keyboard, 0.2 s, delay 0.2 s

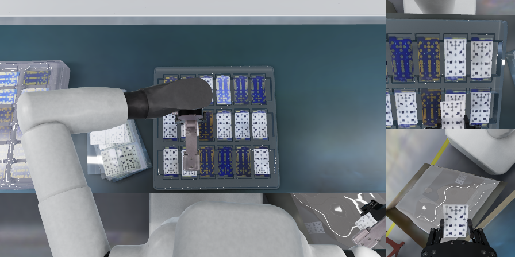R 496 1062 -67, -4 97 -24, -60 17 78, 43. L -8 1082 218, -1 100 0, -100 -1 -4, 43. Camera 1137, 0 98 18, 100 0 0

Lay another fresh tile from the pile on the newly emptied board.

R> f1 x7 L> w1 x7
